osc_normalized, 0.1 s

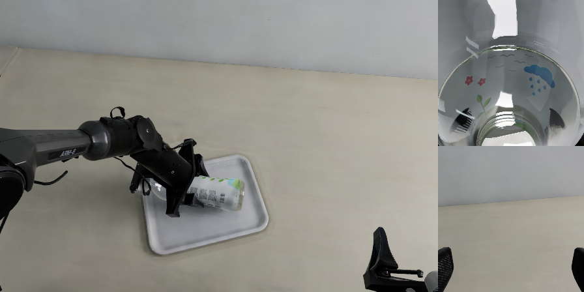R 181 -307 203, 99 -2 -17, -3 -100 -7, 99. L 299 47 54, 4 -46 -89, 100 -4 7, 60. Camera -8 -33 702, 55 7 -83, 12 -99 0

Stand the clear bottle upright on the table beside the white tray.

[0.000, 0.000, 0.000, 0.000, 0.000, 0.000, -1.00, 0.009, 0.048, 0.042, 0.026, -0.086, -0.061, 0.59]
